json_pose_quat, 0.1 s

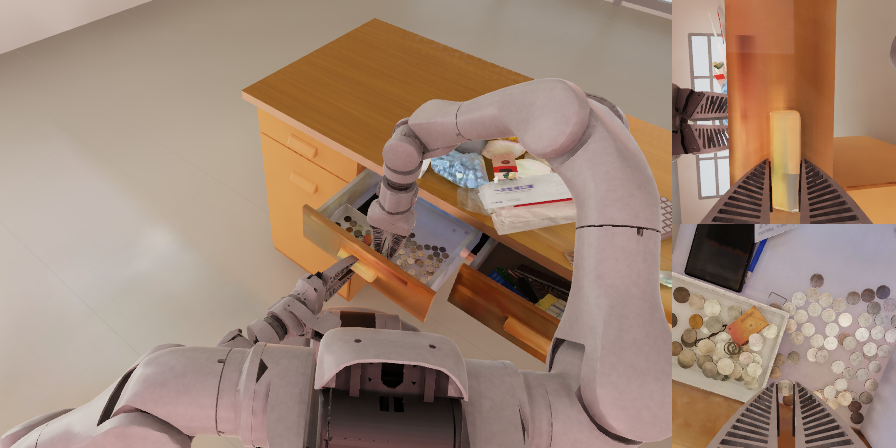R 511 -51 60, 3 1 -100, -30 -95 -2, 15. L 474 30 46, 80 -59 -14, -11 9 -99, 30. Camera -177 45 917, 67 2 -74, 7 -100 3
{"right": {"position": [0.511, -0.051, 0.060], "rotation": [0.008, -0.988, 0.153, -0.013], "gripper": 0.015}, "left": {"position": [0.474, 0.030, 0.046], "rotation": [0.297, -0.339, 0.675, -0.584], "gripper": 0.030}}

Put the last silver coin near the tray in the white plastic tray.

{"right": {"position": [0.533, -0.015, 0.056], "rotation": [0.009, -0.981, 0.192, -0.017], "gripper": 0.000}, "left": {"gripper": 0.024}}
